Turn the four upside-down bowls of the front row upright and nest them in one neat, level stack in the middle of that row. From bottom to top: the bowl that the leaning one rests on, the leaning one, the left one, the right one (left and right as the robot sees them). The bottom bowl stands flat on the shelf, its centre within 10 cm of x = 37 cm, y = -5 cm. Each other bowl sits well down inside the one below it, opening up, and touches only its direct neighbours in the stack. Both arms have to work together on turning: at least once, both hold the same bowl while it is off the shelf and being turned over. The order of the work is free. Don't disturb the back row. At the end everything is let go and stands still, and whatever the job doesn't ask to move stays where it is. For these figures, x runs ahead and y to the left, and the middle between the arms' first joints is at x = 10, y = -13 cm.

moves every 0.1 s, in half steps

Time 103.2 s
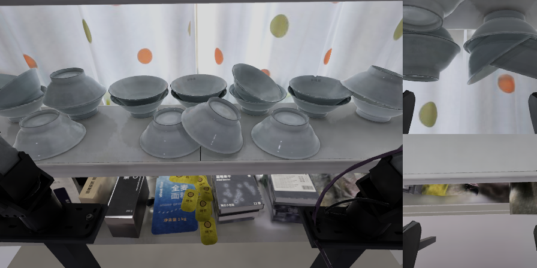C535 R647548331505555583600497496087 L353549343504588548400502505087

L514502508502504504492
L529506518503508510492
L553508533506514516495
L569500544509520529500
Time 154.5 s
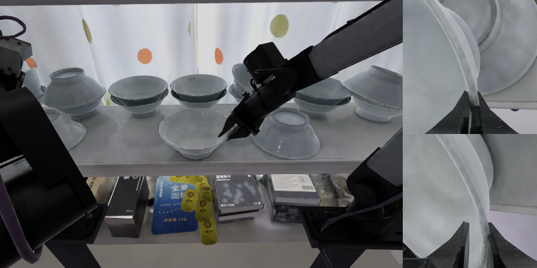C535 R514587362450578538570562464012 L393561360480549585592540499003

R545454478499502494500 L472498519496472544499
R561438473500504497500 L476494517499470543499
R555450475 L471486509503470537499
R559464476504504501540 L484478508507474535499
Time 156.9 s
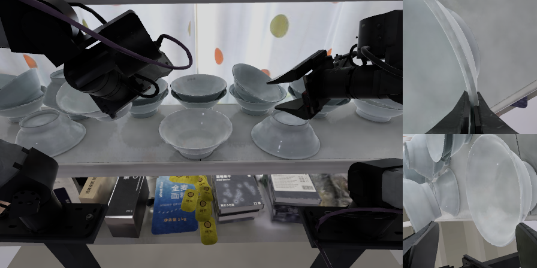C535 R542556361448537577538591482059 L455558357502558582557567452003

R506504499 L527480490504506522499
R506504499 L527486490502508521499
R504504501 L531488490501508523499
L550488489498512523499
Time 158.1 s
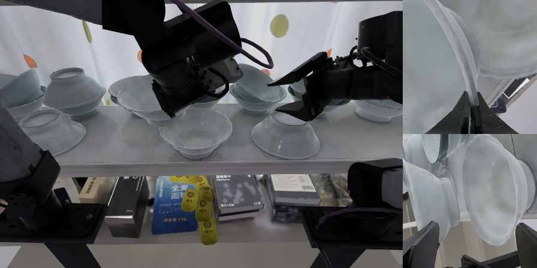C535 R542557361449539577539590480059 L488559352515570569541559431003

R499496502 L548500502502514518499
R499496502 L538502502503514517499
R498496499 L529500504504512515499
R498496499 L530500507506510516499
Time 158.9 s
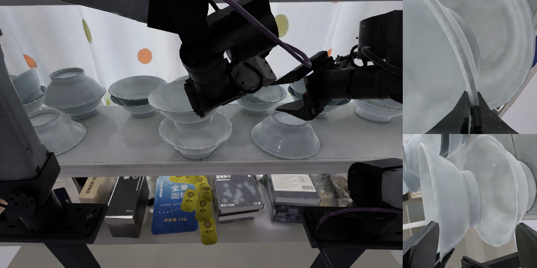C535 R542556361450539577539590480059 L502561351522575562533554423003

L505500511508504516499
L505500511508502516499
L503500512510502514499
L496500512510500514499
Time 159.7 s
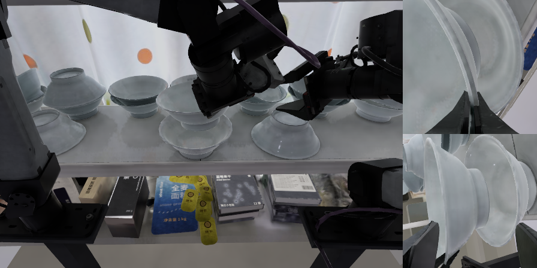C535 R542556361450539577539590480059 L506562351524576560531553421003

L486498512512498514499
L481498513511498515499
L478496514511496513499
L480496510509496511499
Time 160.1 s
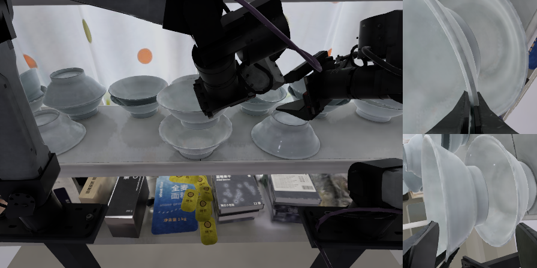C535 R542556361450539577539590480059 L506562352521576562529556422003

L484496506507498507499
L489496505504498505499
L494498501
hold
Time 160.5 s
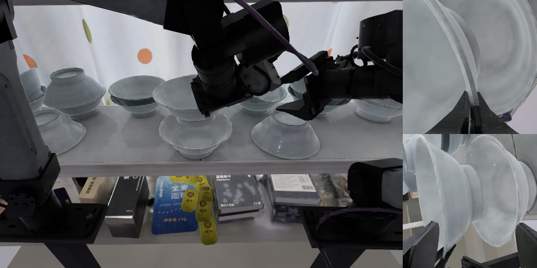C535 R542556361450539577539590480059 L504561353518575564528558424003

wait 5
L501514498
L502526497
L501550496
L499572494500500500499
L501564496
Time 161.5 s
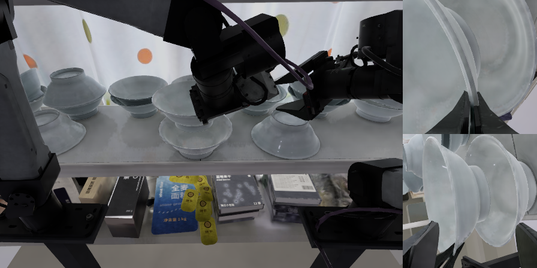C535 R542556361450539577539590480059 L502567352516575564526559424003

L507560497
L513552499503500492499
L510554500503500492499
L506544499
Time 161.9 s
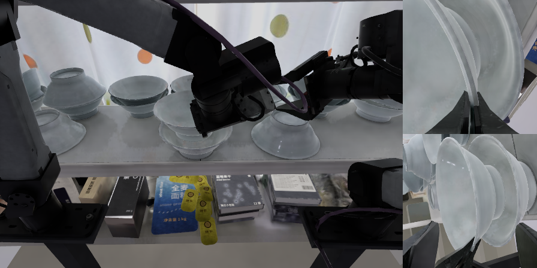C535 R542556361450539577539590480059 L503573352517575564526559424003

L507538500
L507532500
L506534499
L501536498
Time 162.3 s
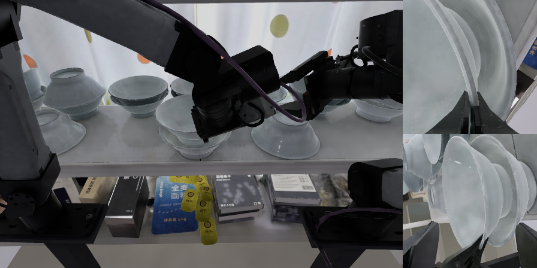C535 R542556361450539577539590480059 L503576352518575564527559424003

L501536498
L500536500
L500536500
L500530500
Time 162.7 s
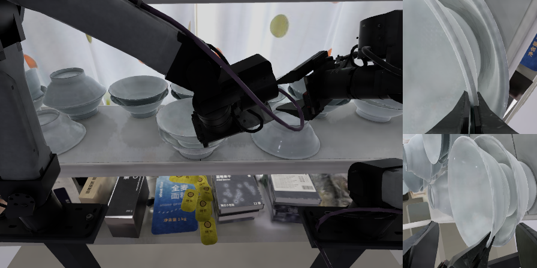C535 R542556361450539577539590480059 L503579352518575564527559424003

L500524500
L500518500
L498518499
L498518499
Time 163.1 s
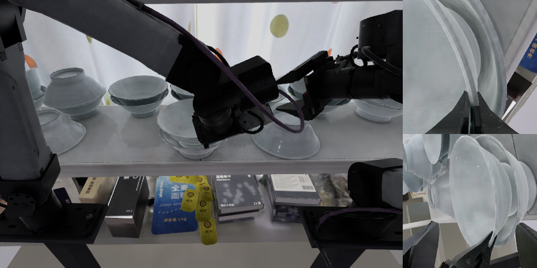C535 R542556361450539577539590480059 L504580352518574564527559424003

L497518498
L498514499
L500508500
hold
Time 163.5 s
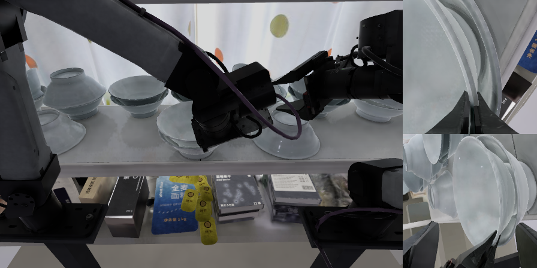C535 R542556361450539577539590480059 L503581352518574564527559424003

hold
hold
hold
hold
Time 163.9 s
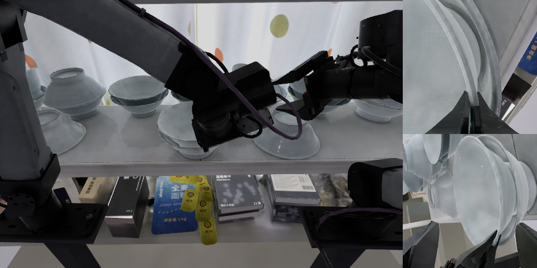C535 R542556361450539577539590480059 L504581352519574565528559424003

L498500499499500502514
L498500499499498502509
L498502499497500500507
L501504496
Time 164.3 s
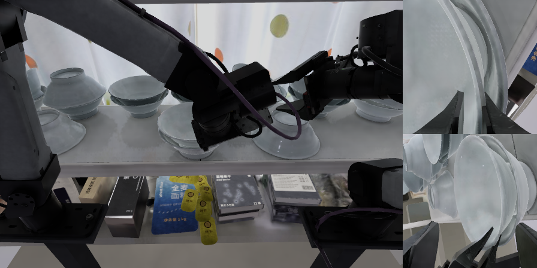C535 R542556361450539577539590480059 L503581353518572567528561426012

L500506493494502501500
L502506494494502501500
L504490483494502501500
L509476474494502501500
L509456460494502498500
L504442449492500497500
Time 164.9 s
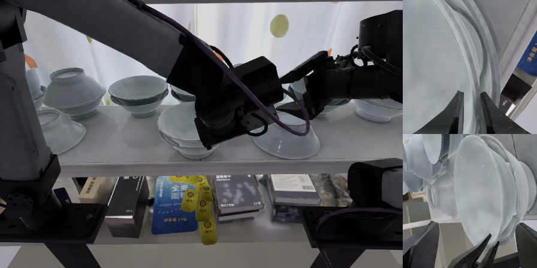C535 R542556361450539577539590480059 L506577350520573566528560425012

L470444449489496495500
L438444453484494491500
L439456469486494492500
R497500500504500498528 L425466478485492490540
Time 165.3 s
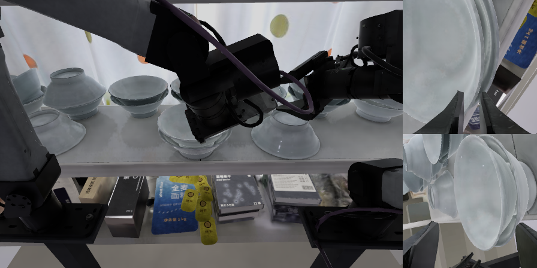C535 R542556361450539577539590480064 L501569344523574563533556424020

R493500500505498496528 L414484483484490491540
R493500500509496494517 L394492483483490490540
R493502500506496495500 L419488486485492490537
R490502503513494492500 L422492499487488488530
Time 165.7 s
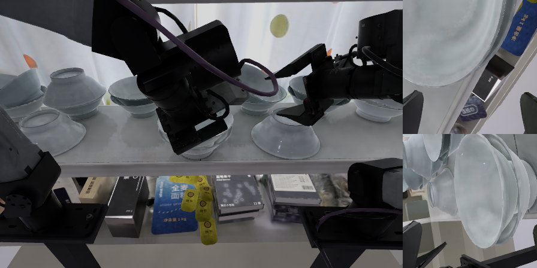C535 R541556360449538577540590482086 L489567342525576561538550422080

R484504501518490486500 L419502511487484488513
R479504502522488483500 L403510519488482486500
R485508504520492485500 L425504513490486486500
R485510504523492485500 L432504516493486485500
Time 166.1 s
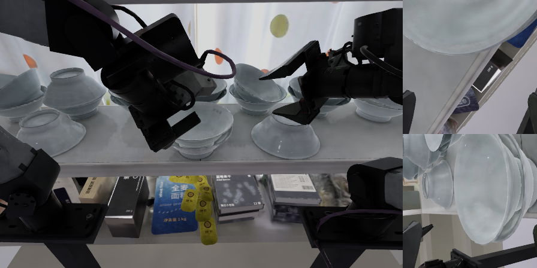C535 R538555359446535576545589491086 L476567346524576561547545425087

R483514503526492481500 L434512524495486487500
R477516501528488478500 L421518532496484485500
R484514506523492482500 L445508525499490484500
R485512507526492481500 L455506529502492484500
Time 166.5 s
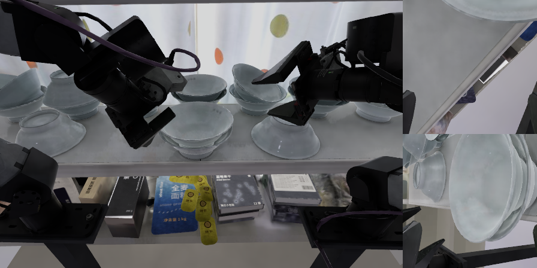C535 R534555358443532576551586503086 L463570350520575562557543430087

R484512506527492480500 L456510535504490483500
R478514504528490478500 L440516543504486483500
R484514506524492483500 L460508533504492483500
R485514507524494483500 L464502536507494483500
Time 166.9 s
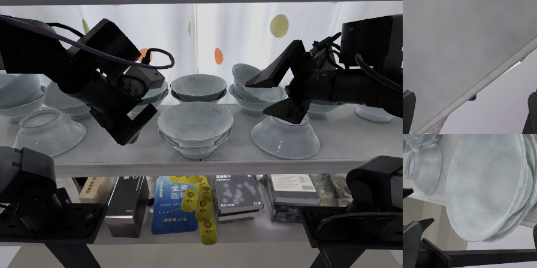C535 R531555357440528575557581515086 L453572356516574566567541438087

R483516507526494481500 L464504540510494483500
R474516501528490478500 L447508550513490482500
R482516504524494480500 L467502540513496485500
R484518506526496481500 L471498541516498484500
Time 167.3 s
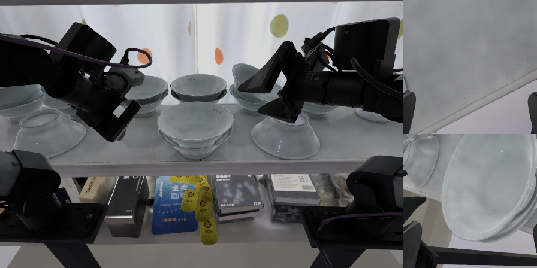C535 R527555356438524574561574527086 L442575362511571570575540447087

R481516506527494480500 L469496547517498483500
R476518503530492479500 L450496556518492481500
R484516506524496483500 L471490543519498484500
R484514506526496481500 L477486545520502485500
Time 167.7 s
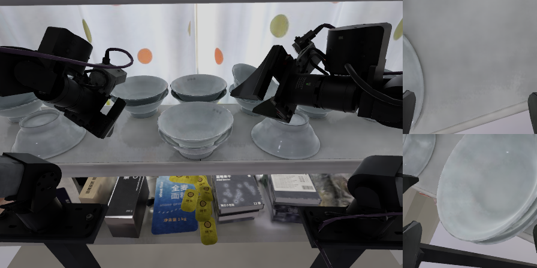C535 R523556355435521573565566538086 L432577367506568573582538458087

R480512503528494481500 L471482548522502483500
R474514499531492478500 L448482556523494482500
R483514503524496483500 L470480545522502486500
R486514502526496484500 L477478545522506486500
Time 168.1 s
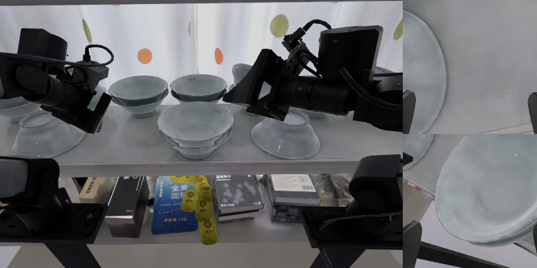C535 R519556354433519571567556548086 L421577372501565576588535469087

R484512501527496483500 L471476548522504483500
R476514495530492479500 L444474554520496482500
R481514499524494483500 L463478545519502487500
R484514501526496484500 L466472547519504487500
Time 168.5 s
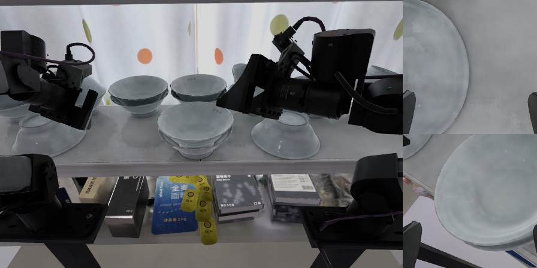C535 R515556352430516570568546558086 L412579376499565576593529477087

R484514498529496484500 L457462550520502485500
R477514494530494482500 L436456555520496482500
R484512498526496484500 L452448554522502486500
R486510500526496484500 L452448554519504487500
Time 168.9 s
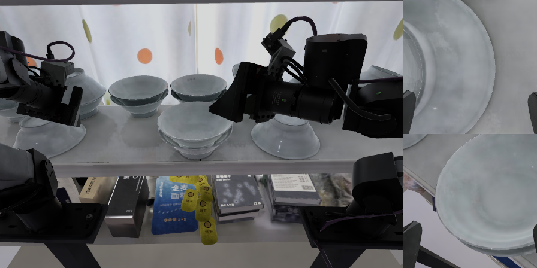C535 R512557350428514568568534565086 L402581379498566575597520485087

R485510497529496484500 L447450550518502486500
R479514492530492482500 L431452552514498483500
R485516494526494484500 L447458543514500488500
R490514497523496485500 L459464537511504488500
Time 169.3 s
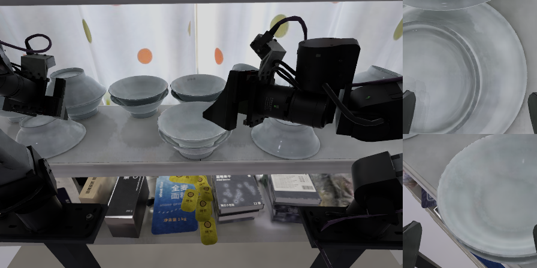C535 R508558349425513565566521572086 L391579383498567574599511493087

R490512497521498488500 L466468530508504489500
R491510496521498488500 L464474526507502487500
R492510497519498491500 L472480519504502488500
R496510499517500493500 L481482513504504488500
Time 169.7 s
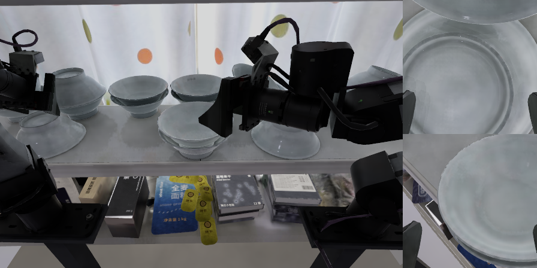C535 R506558348424512564565513575086 L384578386498568573600506497087

R497510500515500493500 L488482513503506490500
R498514499513500492500 L489482512504506491500
R498516499512500494500 L492482511504506491500
R497516498510498493500 L490484510504506491500
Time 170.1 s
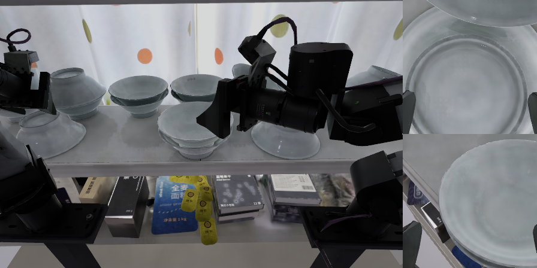C535 R504558347424511564564508576086 L381578386499570572600503499087

R498516496510498493500 L490484510504504491500
R500516497510500493500 L493482510504506491500
R501514498508500496500 L499482509505506493500
R503514500505502496500 L504482508506508495500
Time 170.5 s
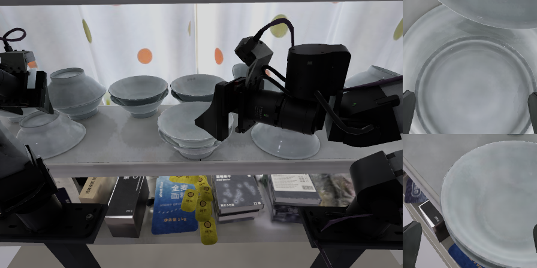C535 R504558347423511563564505577086 L379578387500571570600501500087

R506514502505502496500 L507482507508508496500
R504516501505502496500 L506482509508508496500
R504514501 L504482508508508496500
R503510500 L504484508507506497500
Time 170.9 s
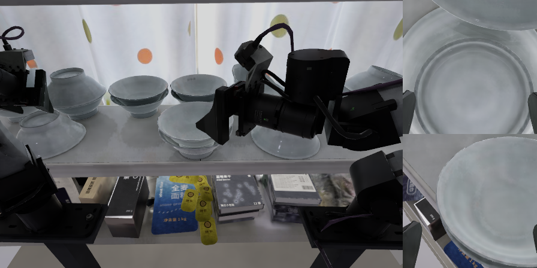C535 R504560347424511564564503577086 L379577387502570571600500498087

L504490505506504499500
L505496503
hold
hold
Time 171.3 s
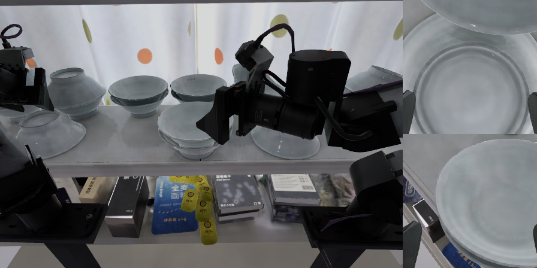C535 R504560347424510564564502576086 L380576388504569572600499497087

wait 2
R497502498501498498500 L499508509
R495504497502496497500 L500516517
R489506495507496493500 L501528530
R486506492511494491500 L499538539
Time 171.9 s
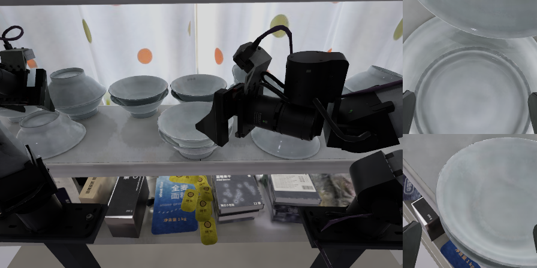C535 R503561346423511563563500577086 L380578390504569572600498496087

R481506489517492490500 L501538540
R480502490521492488500 L498536538
R478500489524490487500 L494532533500494503500
R477498488527490487500 L493532530500494503500
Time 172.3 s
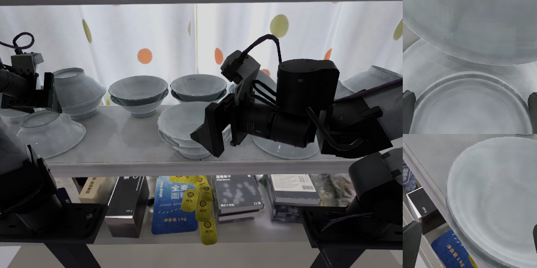C535 R500563344420512559558488581086 L381582395506569573600498494087

R475496487529490487500 L495530511500492503500
R473498486530490485500 L495526497500490503500
R475498487530490485500 L498524486498486503500
R475496490529492487500 L498522482498482503500
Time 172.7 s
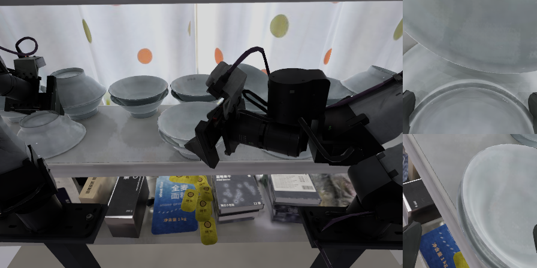C535 R496565341417512555550471582086 L380584396505567574600498495087

R474494489531492488500 L499518477496472502500
R472492487531492488500 L501518474494464501500
R472492487531492488500 L504518471491454499500
R471488489531492488500 L504518471491448499500
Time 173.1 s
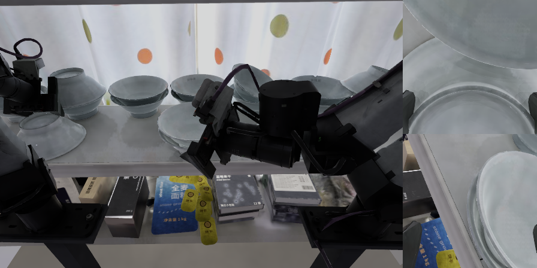C535 R493568337415513551541455580086 L381585394495568573600500508087

R468488490530492489500 L505518469492442497500
R465486490531490490500 L502514470494440498500
R463484490530490492500 L508510469496438499500
R460480491532490493500 L512510467496438499500
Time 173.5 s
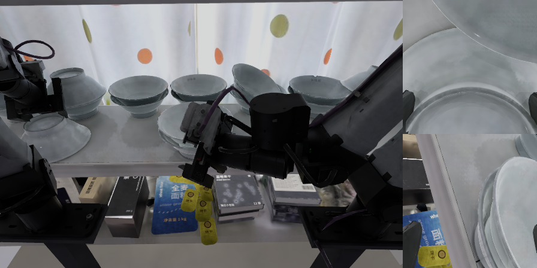C535 R490572335413515548531441575086 L384586391480570568596499529088

R457480491531490495500 L516508464497442500500
R456480493531490495500 L514506463497444500500
R457484494529490494500 L521506461497450500500
R456486493530488492500 L530508458497456500500
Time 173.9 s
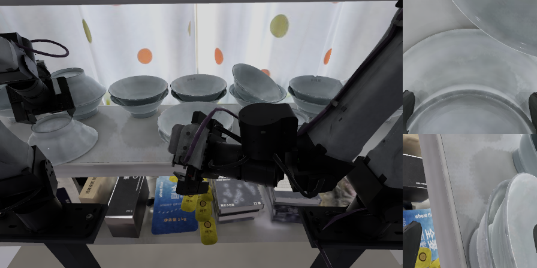C535 R486574334412516545521429567086 L388586388467570563588499547088

R456488493530488492500 L549510452497462500500
R454492492529486491500 L563510447497466500500
R461488492522488496500 L544512453496470502500
R461490492520488497500 L544512453496472502500
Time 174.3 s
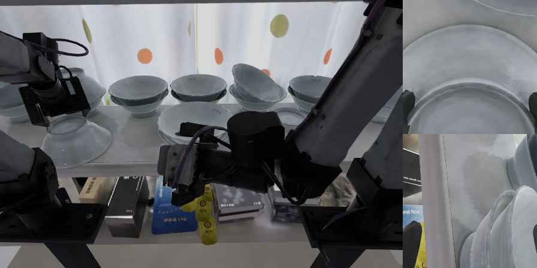C535 R483577334412517544513419557086 L399585385463570561585499553088

R460494491521486498500 L548514450495474504500
R461494489517486497500 L544514453495480504500
R458496490518484496500 L546514449495480504500
R457496489521484495500 L547514448495480504500
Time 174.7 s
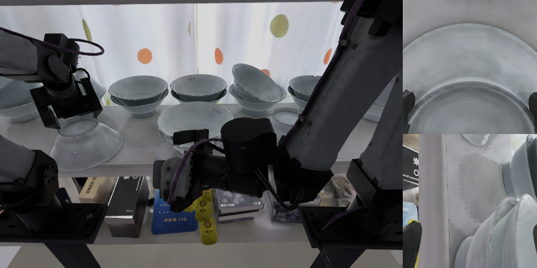C535 R481579334412518543506414550086 L410585382462571559583498555088

R458496490517484497500 L540514455497482505500
R460504491519484494500 L545514454497486505500
R457504491519482494500 L548512453497488505500
R457500494517484497500 L541512456497490505500
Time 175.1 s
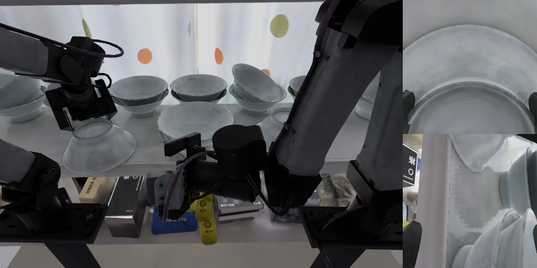C535 R478582333411520540498409542086 L421585379462570561584498554088

R460506498518484496500 L546512457495498504500
R460508501521482495500 L552512458495502504500
R463506500517484497500 L545512461495504504500
R464508506519484494500 L547512462495506504500
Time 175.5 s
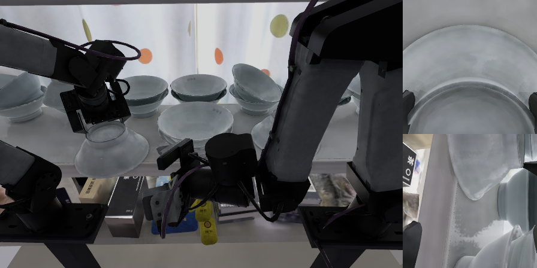C535 R475586333410522537490406533086 L431585376467570564588498548088

R461510509522484493500 L547510465495506507500
R458518517523484492500 L545510468495508507500
R460526518525482489500 L534510473495504507500
R464526523527482490500 L508510479497498505500
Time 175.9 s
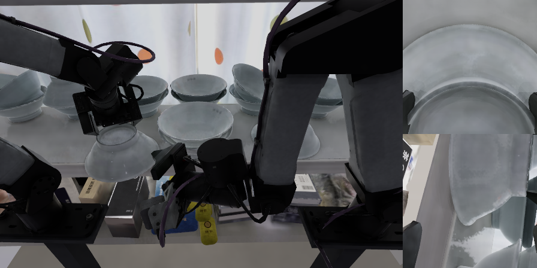C535 R473591335410525535482404521086 L439585373472570565591498541088

R464524523527480490500 L494510484498494506500
R467522526527480490500 L488510486498494506500
R469520527526480491500 L488510486498494506500
R471516523522482493500 L488498489498494506500
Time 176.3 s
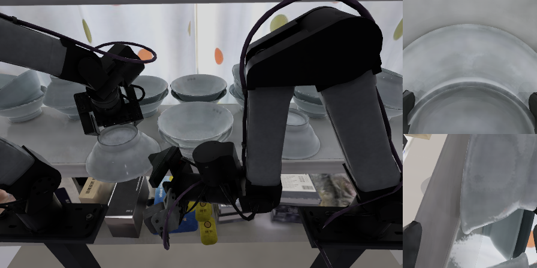C535 R471596340410528533473404508086 L440585372472570565591498541088

R475516521519482494500 L486486492498494506500
R478510514514484498500 L485478497498494506500
R479504509510486500500 L484470501498496506500
R479502505506488502500 L487468505501496506500
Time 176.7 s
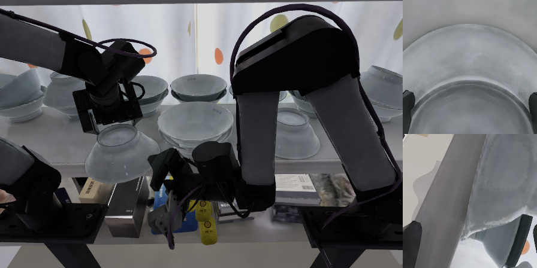C535 R470599342410529531469405500086 L440583372471571564591499542088

R479498505503490502500 L487472505
R481498506500492503500 L485474504501498506500
R484500506499494504500 L484474506501498506500
R485500504498494503500 L484470506
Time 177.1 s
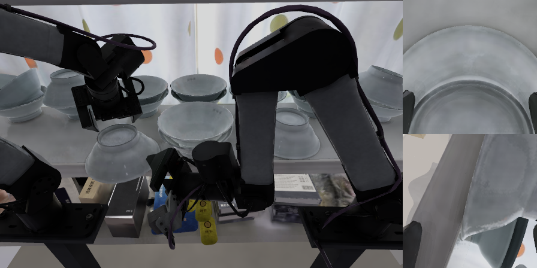C535 R469598342409529531469405498086 L440581372471572563591500542088

R485502504498494503500 L485470507504498505500
R485502504498494503500 L485476507504498505500
R488502503 L485480504504498505500
R494502501 L485482504504498505500
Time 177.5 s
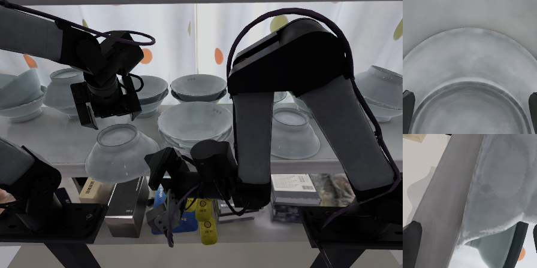C535 R468599343408528529470405498086 L439579373470572563590500543088

L488482503505498503500
L488482506505498503500
L488482506505498503500
L491484506505498503500
